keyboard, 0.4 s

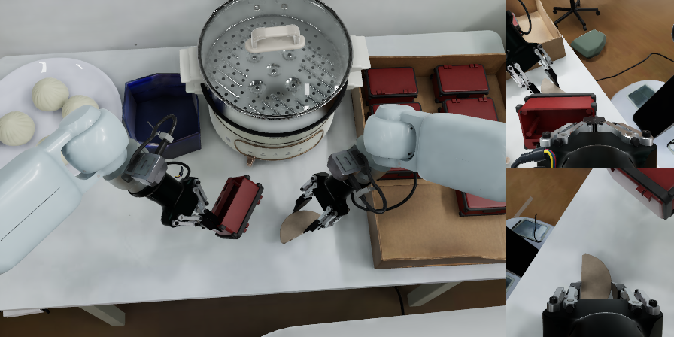R 96 1051 334, -45 87 -22, -44 0 90, 45. L -58 948 286, 60 76 -24, -42 4 -91, 3. Camera 1094, 0 92 39, 100 0 0

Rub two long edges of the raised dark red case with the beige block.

R> a2 f21 x45 L> x3
